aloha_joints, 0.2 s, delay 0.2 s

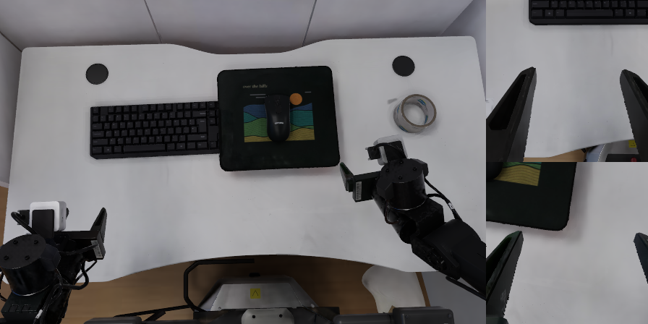R joints 30 92 -52 3 -17 13, 349 -189 202, 67 11 -73, 17 -99 0, 85. L joints 0 60 -41 17 0 -1, 251 331 260, 73 1 -68, 1 -100 0, 59. Camera 196 53 945, 21 0 -98, -1 -100 0
[0.000, 1.048, -0.715, 0.297, 0.001, -0.010, 0.64, 0.530, 1.598, -0.912, 0.053, -0.298, 0.219, 0.92]

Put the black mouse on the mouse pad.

[0.000, 1.048, -0.715, 0.297, 0.001, -0.010, 0.65, 0.416, 1.378, -0.728, 0.024, -0.203, 0.110, 0.93]
